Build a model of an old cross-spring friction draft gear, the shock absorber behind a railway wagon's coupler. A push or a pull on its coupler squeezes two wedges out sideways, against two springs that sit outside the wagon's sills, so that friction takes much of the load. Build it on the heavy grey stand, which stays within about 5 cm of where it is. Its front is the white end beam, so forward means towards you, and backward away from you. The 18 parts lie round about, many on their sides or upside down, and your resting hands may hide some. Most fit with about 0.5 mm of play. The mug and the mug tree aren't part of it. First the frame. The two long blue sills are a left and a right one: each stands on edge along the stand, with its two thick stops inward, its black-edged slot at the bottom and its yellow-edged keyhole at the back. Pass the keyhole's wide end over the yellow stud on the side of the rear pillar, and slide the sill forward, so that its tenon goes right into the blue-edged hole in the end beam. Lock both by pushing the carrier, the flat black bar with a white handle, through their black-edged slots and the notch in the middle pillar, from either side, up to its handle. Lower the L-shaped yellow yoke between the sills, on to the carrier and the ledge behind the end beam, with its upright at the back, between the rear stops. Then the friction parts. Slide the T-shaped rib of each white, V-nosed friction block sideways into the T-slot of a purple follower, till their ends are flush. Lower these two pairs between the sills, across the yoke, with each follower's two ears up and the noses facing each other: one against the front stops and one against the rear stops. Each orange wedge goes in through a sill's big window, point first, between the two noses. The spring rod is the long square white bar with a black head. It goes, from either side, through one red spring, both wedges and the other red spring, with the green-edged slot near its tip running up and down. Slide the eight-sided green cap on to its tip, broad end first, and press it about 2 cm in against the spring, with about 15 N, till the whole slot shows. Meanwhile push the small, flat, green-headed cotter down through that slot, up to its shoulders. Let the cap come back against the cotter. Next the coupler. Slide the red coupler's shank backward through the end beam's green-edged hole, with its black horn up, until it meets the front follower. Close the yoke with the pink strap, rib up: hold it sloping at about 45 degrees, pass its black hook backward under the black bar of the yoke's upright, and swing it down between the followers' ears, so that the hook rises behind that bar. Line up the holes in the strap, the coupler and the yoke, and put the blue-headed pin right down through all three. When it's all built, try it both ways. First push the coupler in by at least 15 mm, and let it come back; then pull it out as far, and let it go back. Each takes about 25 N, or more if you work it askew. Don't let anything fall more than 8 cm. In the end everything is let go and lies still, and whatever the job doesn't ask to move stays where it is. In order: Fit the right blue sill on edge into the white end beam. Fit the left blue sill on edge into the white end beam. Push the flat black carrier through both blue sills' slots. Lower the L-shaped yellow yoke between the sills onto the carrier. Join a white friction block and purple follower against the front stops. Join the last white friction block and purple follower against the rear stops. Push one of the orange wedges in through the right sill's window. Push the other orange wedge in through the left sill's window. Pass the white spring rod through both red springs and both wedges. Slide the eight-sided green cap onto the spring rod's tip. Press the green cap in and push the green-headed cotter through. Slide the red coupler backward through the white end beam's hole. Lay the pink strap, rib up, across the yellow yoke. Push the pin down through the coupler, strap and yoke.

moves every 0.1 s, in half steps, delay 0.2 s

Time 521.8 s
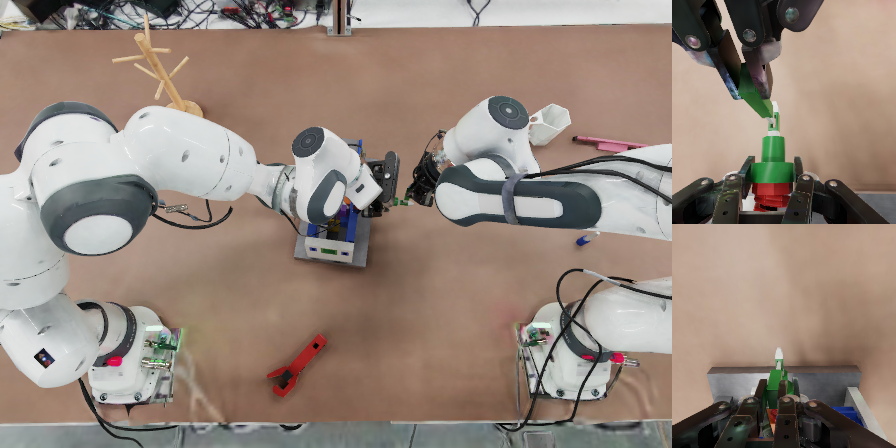C570 R542717353474596506486502401012e621588275 L530736354552585504485514402040e418612311

R497506501 L409544528501494513490
R497506501 L409544528501494513490
R499508502 L409544528501494513490
R499510502 L409544528501494513490
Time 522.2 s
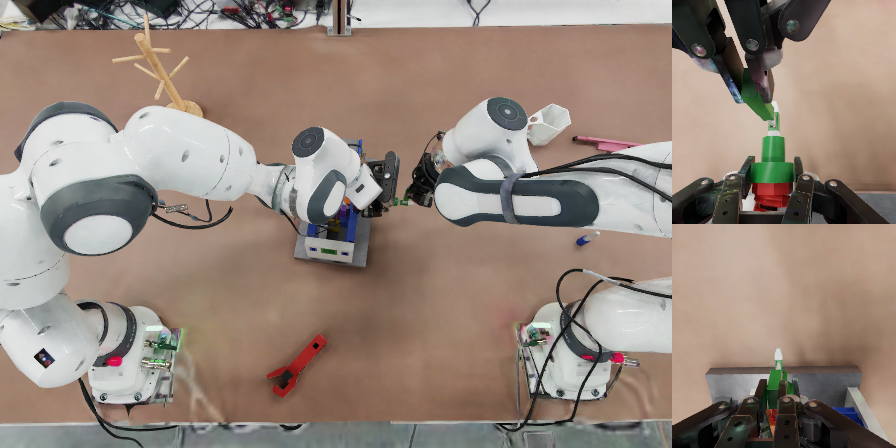C570 R542718353474596506486502401012e621588277 L530736354552585504485514402040e418612311

R500512500 L409544528501494513490
R500514500 L409544528501494513490
R500514500 L409544528501494513490
R500516500 L409544528501494513490
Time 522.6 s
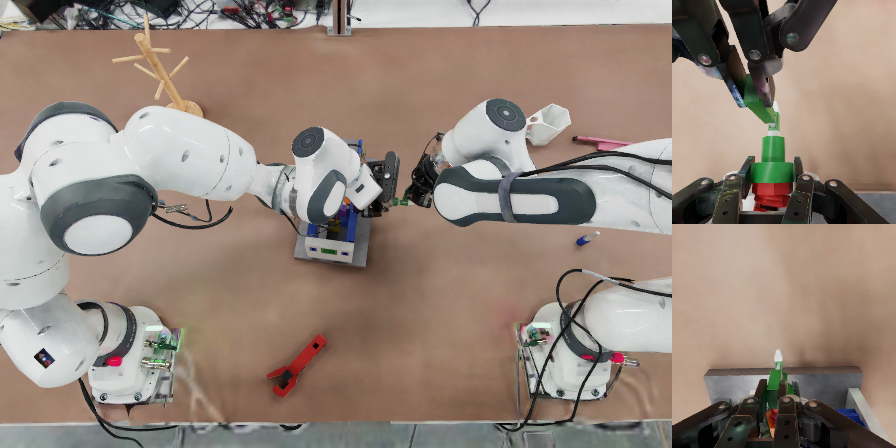C570 R541720353473596505486501401012e621588279 L530736354552585504485514402040e418612311

R500514500 L409544528501494513490
R500514500 L409544528501494513490
R503514499 L409544528501494513490
R504514495 L409544528501494513490
